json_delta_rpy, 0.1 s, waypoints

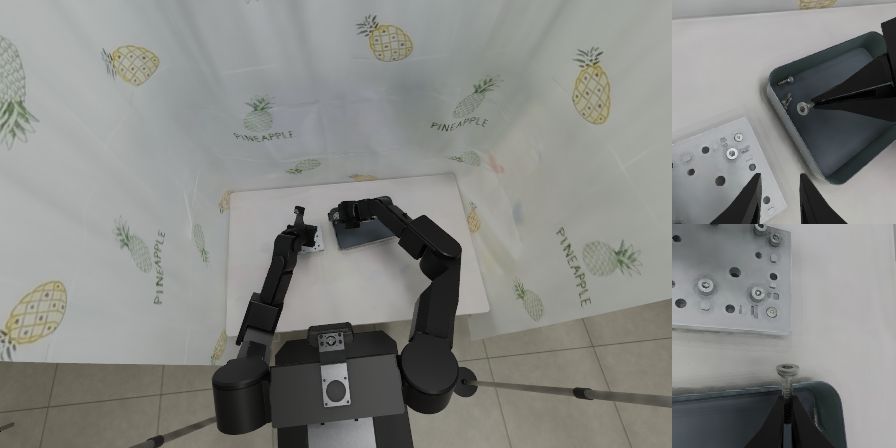R 559 -51 113, 21 62 -76, 95 7 32, 4. L 505 40 169, 56 -46 -69, -37 -88 28, 21. Camera 30 -17 1292, 40 -2 -92, -10 -100 -2

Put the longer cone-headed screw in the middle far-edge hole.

{"right": {"position": {"x": -17.5, "y": 2.9, "z": 7.6}, "rotation": {"roll": 18.6, "pitch": 6.4, "yaw": -4.3}, "grip": 0.00}, "left": {"position": {"x": 21.4, "y": -27.6, "z": 11.5}, "rotation": {"roll": -8.1, "pitch": 4.9, "yaw": -6.4}, "grip": 0.22}}
